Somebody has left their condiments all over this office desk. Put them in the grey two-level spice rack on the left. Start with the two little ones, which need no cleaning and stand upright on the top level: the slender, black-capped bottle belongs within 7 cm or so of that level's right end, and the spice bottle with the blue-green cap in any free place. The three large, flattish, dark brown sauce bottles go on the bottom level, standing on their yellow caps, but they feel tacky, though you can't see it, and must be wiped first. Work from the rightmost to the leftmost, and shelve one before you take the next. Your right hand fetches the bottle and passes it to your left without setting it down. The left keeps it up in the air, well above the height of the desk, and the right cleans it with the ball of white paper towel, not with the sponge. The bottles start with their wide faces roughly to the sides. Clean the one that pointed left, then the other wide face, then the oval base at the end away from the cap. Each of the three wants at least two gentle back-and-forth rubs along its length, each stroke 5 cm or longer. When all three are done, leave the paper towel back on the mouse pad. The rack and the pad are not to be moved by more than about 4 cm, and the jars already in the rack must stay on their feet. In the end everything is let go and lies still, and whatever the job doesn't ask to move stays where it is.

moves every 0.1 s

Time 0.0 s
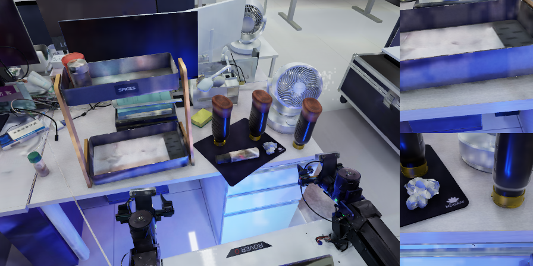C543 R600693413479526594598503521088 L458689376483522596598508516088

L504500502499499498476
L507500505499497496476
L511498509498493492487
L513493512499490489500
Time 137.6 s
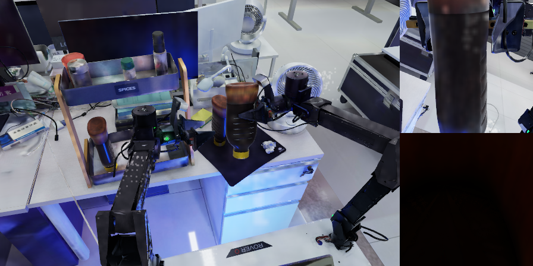C543 R528631409403507478483540590059 L509636399594505533533464413087

R502487492504496504490
R502487494504496504490
R502488494504496503490
R502489494504497503490
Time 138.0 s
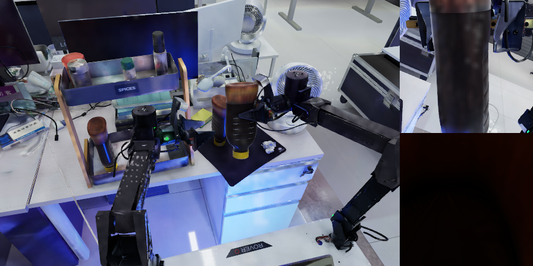C543 R527630408403507477482540590059 L509636399594505533533464413087

R503488494504497503490
R503488494505497503490
R502488494505497503490
R502487494505497504490
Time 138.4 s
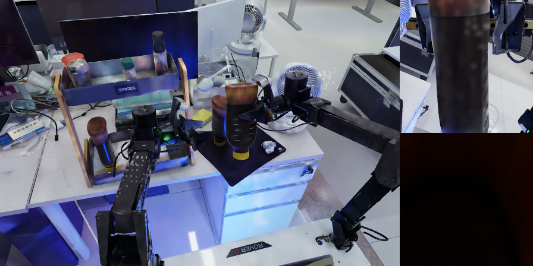C543 R527631408403507477482540590059 L509636399594505533533464413087

R502486494505497504490
R502486494505497504490
R502488494504497503490
R502488494504497503490
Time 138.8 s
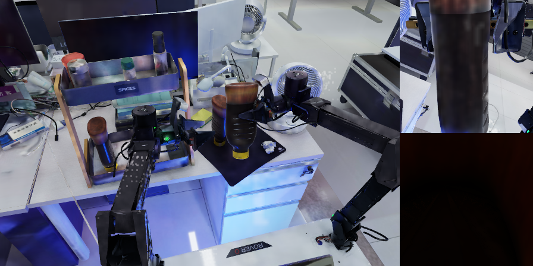C543 R527631408403507477482540590059 L509636399594505533533464413087

R503488494504497503490 L511502503500503500500
R503487494505497504490 L522503506499507500500
R502487494505497504490 L532504508498509500500
R502487494505497504490 L535504510499509501500
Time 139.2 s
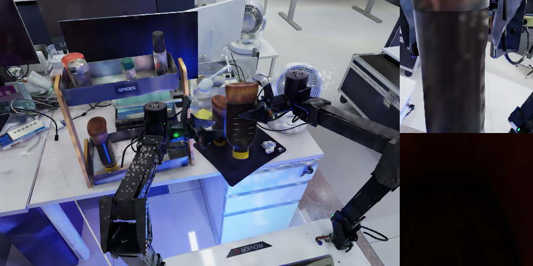C543 R527630408403507477482540590059 L518638402597506524524462411087

R502488494504497503490 L524502507500505501500
R503488494504497503490 L519502506500502500500
R503489494504497503490 L520501505500502500500
R502488494504497503490 L516501505
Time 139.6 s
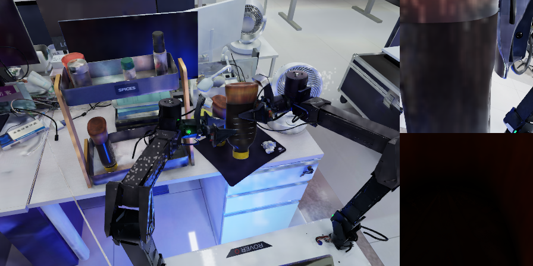C543 R527630408403507477482540590059 L526639403598507518519462410087

R502488494504497503490 L514500504
R502488494504497503490 L514500504
R502487494505497503490 L515500503
R502487494505497503490 L511499504
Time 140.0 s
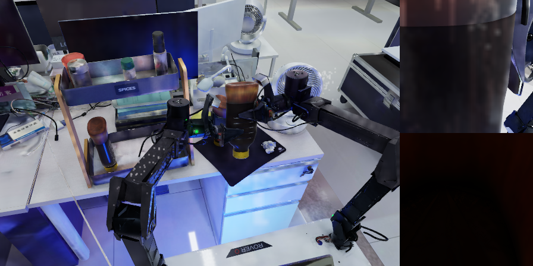C543 R527630408403507477482539590059 L531640404598507518519462410087

R502490495504497503490 L508498504
R502492495503498503490 L507499503
R502492495503498503490 L508500503
R502493496502498502490 L508499503
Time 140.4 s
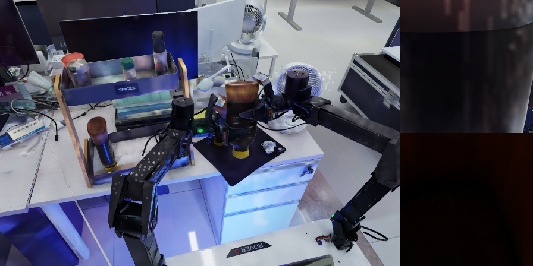C543 R527629408403506477481538590059 L534640405598507518519462410087

R502493495502498502490 L508499503
R502493495503498502490 L506498502
R502493495503498502490 L503498501
R502493496503498502490 L501498501
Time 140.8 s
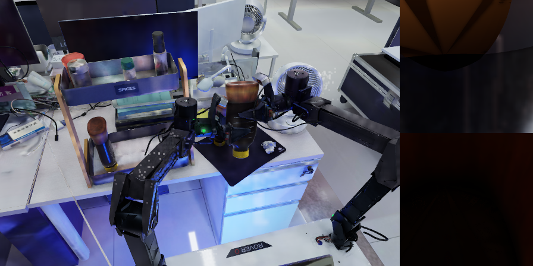C543 R527629408403506477481539590059 L536640405598507518519462410087

R502493495502498502490 L500499501
R502493495502498502490
R502492495503498502490 L500498501
R502493496503498502490
R502493496503498502490
R502492495503498502490
R502492495503498502490
R502492495503498502490
R502492496503498502490
R502492496503498502490 L500499500500500500460
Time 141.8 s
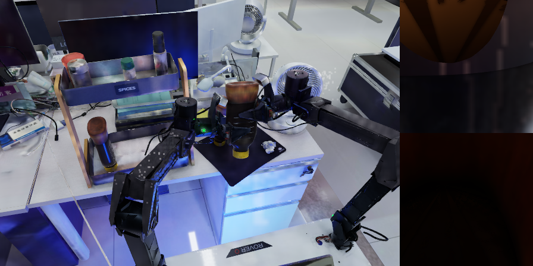C543 R528630408403506477481539590059 L536640406598507519520462410081

R502492496503498502490 L500500500500500500460
R502492495503498502490 L500500500500500500460
R502491495503498503490 L500501500500500500460
R502491495503498503490 L500501500500500500460
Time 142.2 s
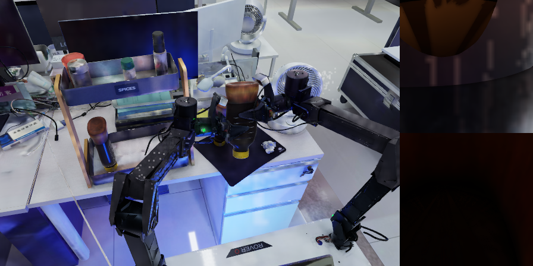C543 R528630408403506477481539590059 L536640406598507518519462410056

R502491496503498503490 L500501500500500500460
R502491495504498502490
R502491495504498502490
R502492495503498502490
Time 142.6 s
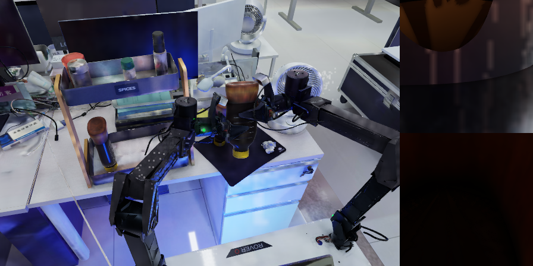C543 R528629408403506477481539590059 L536639406598507518519462410056

R502492495503498502490
R502492495503498502490
R502492495503498502490
R502492495503498502490
R502492495503498502490
R502492496503498502531
R502492496503498502530
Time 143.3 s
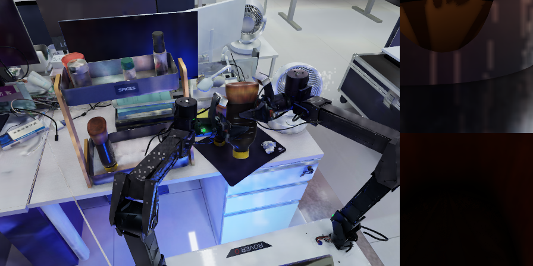C543 R528628408403506477481537591073 L536641406598507518520461410056

R502493495503498502525
R501500497500498501506 L500492501
R501502497 L500491500503500499490
R501502497 L500492500
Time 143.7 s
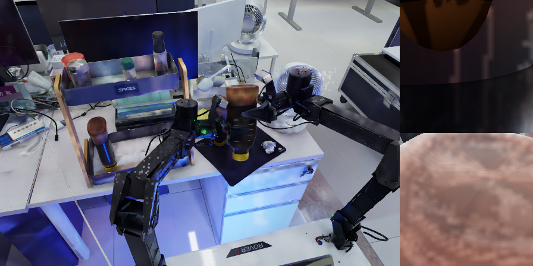C543 R528626408403504477480535591088 L536642406598508518520460411056

R501503497 L500492500
R501503497 L500492500
R501503497 L500492500
R501503497 L500492500
R501503497 L500492500503500499490
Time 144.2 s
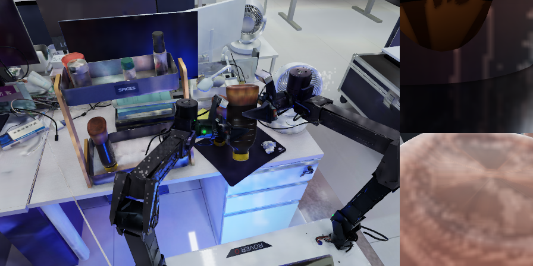C543 R528626408403504477479535592088 L536642406598509518520459411056

R500503497 L499493500503500499490
R500503498 L499494500
R500503498 L500494500
R500503498 L500494500
R500503498 L500494500
R500503498 L500494500
R500503498 L500494500
R500503498 L499494500
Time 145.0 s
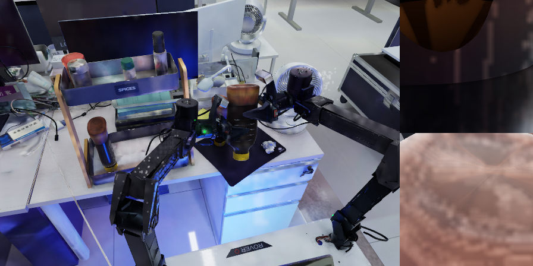C543 R528626407403504475478535591088 L536641405598508518519460410056

R499503499 L499495500
R499502501 L500496500
R499502501 L499497500
R499502501 L499497500
R499502501 L499497500
R499502501 L500497500
R499502501 L499497500
R499501502 L499497500
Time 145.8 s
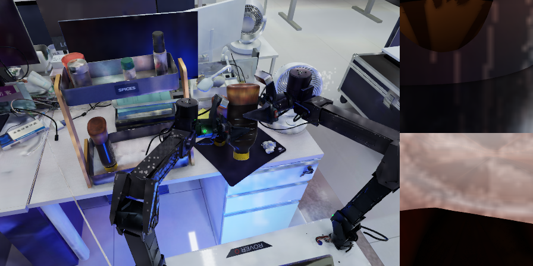C543 R528627406403504474477535591088 L536641405598508518519461410056

R499501502 L500498500
R499500502 L500498500
R499500502 L499498500
R499500502 L499498500
R499500502 L499498500
R514500506500504499500 L500498500
R528500510500507499500 L500498500
R537499513501509499500
R537500514502510499500
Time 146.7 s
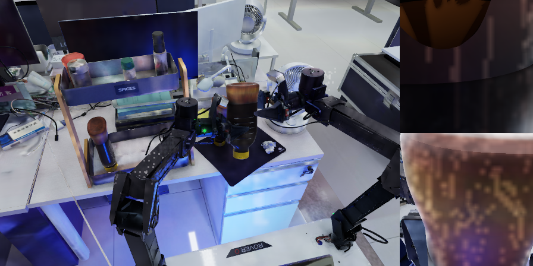C543 R539627409402505481484536592088 L536641406598508519520461410056

R537502514501510498500 L500499498
R524502511501507499500 L500499498
R518514511501508495500 L501499497
R519525515501511491500 L501499497
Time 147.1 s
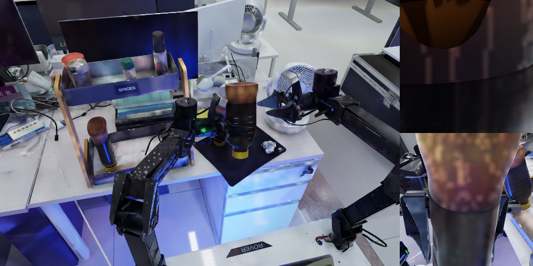C543 R548629412401509489494537593088 L536641407598508520521461410056

R517523515501511491500 L501499497
R516525515502511491500 L497498498500497500490
R516529517502512489500 L492498498501494499490
R516530517502513488500 L490499499501493499490
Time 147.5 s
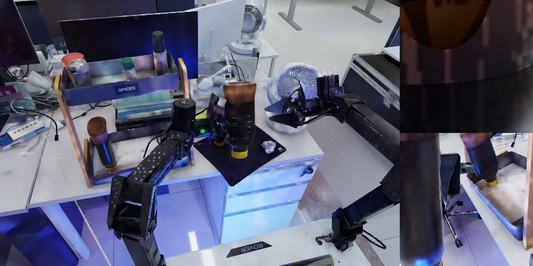C543 R554639417402521502510537593088 L534639406597507524525462411056

R517533517501513488500 L487499501501490499490
R519534517501513487500 L484499502500486499490
R518531517501512488500 L485498502501486499490
R518532517502512488500 L484497503502486499490
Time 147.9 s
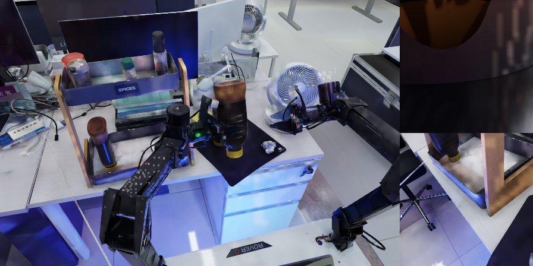C543 R560650421407534515527534590088 L528639406592506539538462416056

R519533517502512487500 L482498503502485499490
R518530517502512488500 L483499503501485499490
R519530517501512487500 L483498504502485499490
R520532518502513487500 L481497505502484499490
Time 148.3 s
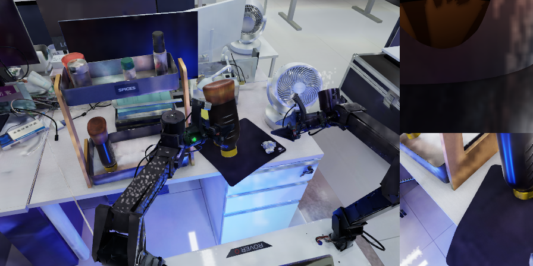C543 R565662426416547526543529585088 L522638406583505555553463423056

R519530517502512488500 L483497504502485499490
R520530518502512488500 L482497504502485499490
R521530519502512487500 L481497504502484499490
R520529518502512487500 L483497504502485499490
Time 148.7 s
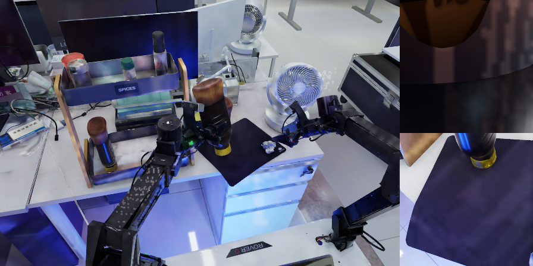C543 R571673430427558536557522579088 L515637407572503569566465434056

R521530518501512487500 L483497504502485499490
R522532519501513487500 L483499503502486499490
R521530518501512488500 L484499503502487499490
R519525516502511489500 L488498503501490499490
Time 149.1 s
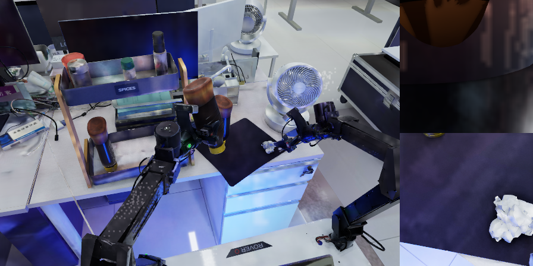C543 R578685435442568545569513571088 L510636407560502580575465444056

R516521514502510491500 L492498503501493499490
R514518513501509492500 L494499502501495499490
R513514512501508493500 L495500502501495499490
R511511510501506494500 L496499502501496499490
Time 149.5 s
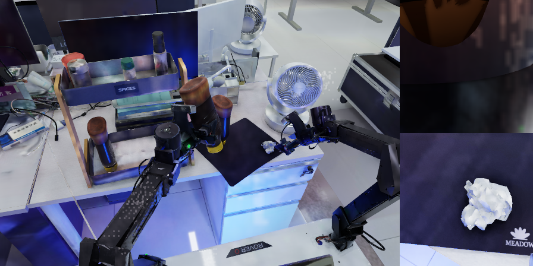C543 R581691438451572549575507565088 L508636407555502583578465449056

R510510508501506495500 L497498502502497500490
R509509507501505495500 L498499501
R509508507501505496500
R509507507501505496500
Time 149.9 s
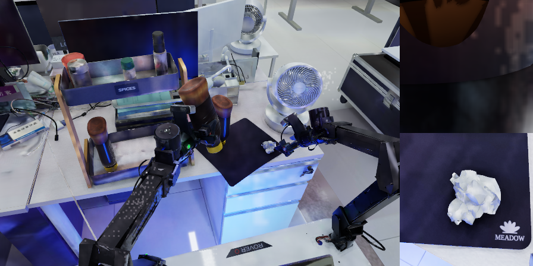C543 R583694439456574551578504563088 L507636407555502584579465449056

R509507507501505496500 L499498502
R508506507501504496500 L499498502
R506504505501503497500 L500498501
R505502504501503498500 L500498501
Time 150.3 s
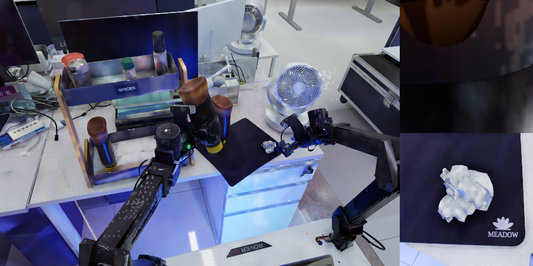C543 R584695440459575551579502561088 L507636407554502584579465450056

R505501504501502498500 L499498501
R505501504501502498500 L499498501
R505501504501502498500 L499498501
R505501504501502498500 L499498501
R505501504501502498500 L499498501
R505501504501502498500 L499497501
R505501504501502498500 L499497501
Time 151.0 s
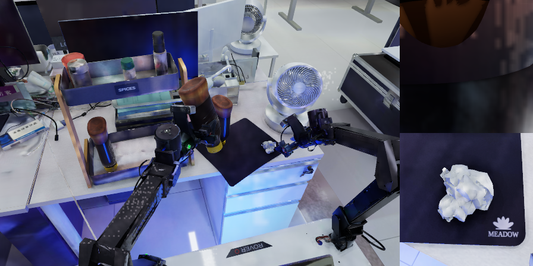C543 R584696440459575552579502561088 L507636407554501584579465450056

R505500504501502499500
R504500503
R502500502
R502500501
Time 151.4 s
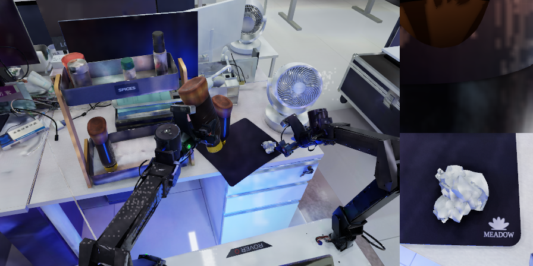C543 R584696440460575552580501560088 L507636407554501584579466450056

R502500501
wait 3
R496510508501499499500
R490519516501497499500
R486524522501496499500
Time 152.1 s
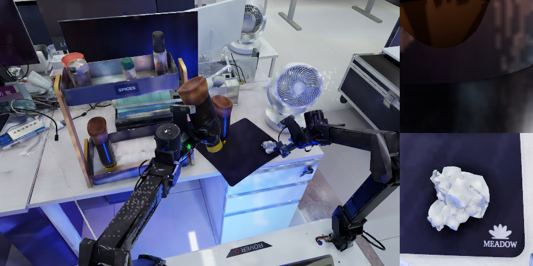C543 R583701444459576551579501562088 L507635407554500584579466450056

R485522523501496500500
R486517522502496500500
R488514518502497500500
R490511514502498501500
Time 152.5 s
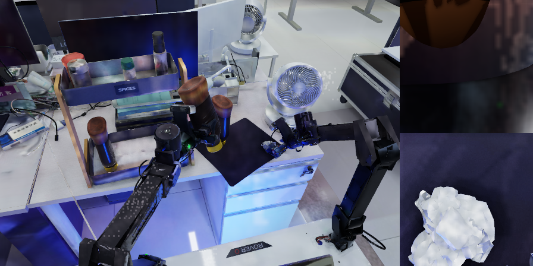C543 R578709450458576549576501565088 L507635407554500584579466450056

R492508511
R493506509502498501500
R495502506
R495502505
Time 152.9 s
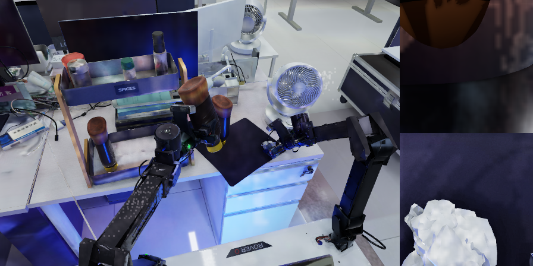C543 R576712453457575549576500566088 L507635407554500584579466450056

R495502505
R495504505
R495504506
R495504506
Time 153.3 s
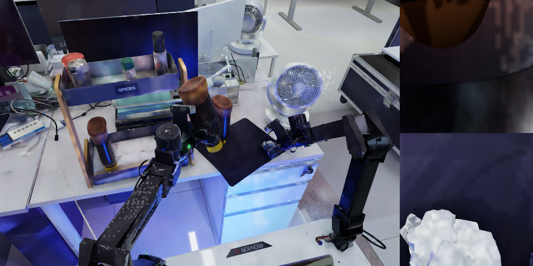C543 R575715454456575549575500566088 L507635407554500584579466450056

R496502505
R498500503
R499499503
R500499502
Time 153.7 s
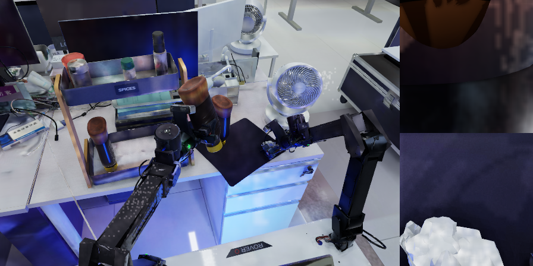C543 R574715455456575549575500567088 L507635407554500584579466450056

R500499502
R500499502
R500499502
R500499502
R500498502
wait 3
R500500500500501500460
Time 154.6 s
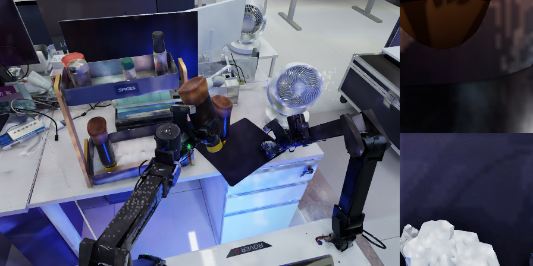C543 R574715455456575550575500566081 L507635407554500584579466450056

R500500500500501500460
R500500500500500500460
R500500500500500500460
R500500499500500500460
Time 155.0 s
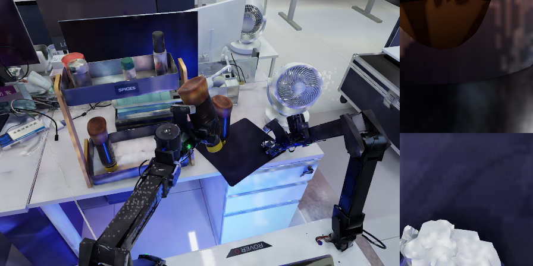C543 R574715455456575550575500566045 L507635407554500584579466450056

R500500499500500500460
R500500500500500500460
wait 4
R501487496
R501474492
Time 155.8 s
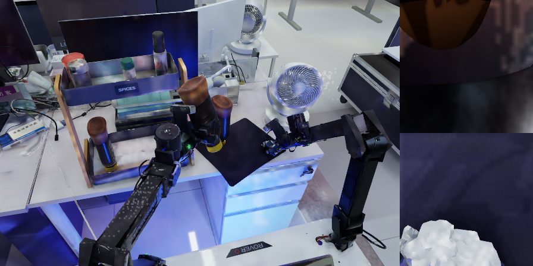C543 R574712455456575550575500566045 L507635407554500584579466450056

R497459486501499501490
R492453481
R483453475502497503490
R477456472503497504490
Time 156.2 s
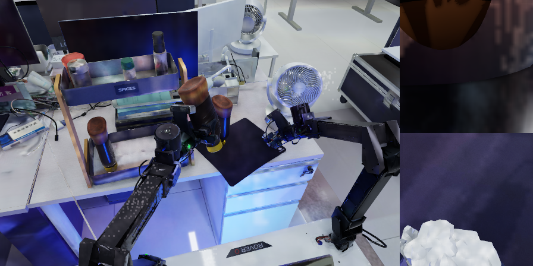C543 R569694448453571552573500568045 L507635407554500584579466450056

R474458471503497505490
R474459471502497505490
R475458473503497505490
R474456474504497505490
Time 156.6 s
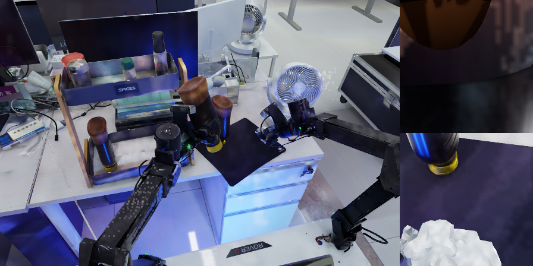C543 R558677437445565552569501572045 L507635407554500584579466450056

R474457473503497505490
R474457473503497505490
R475457473504498505490
R475457474504498505490
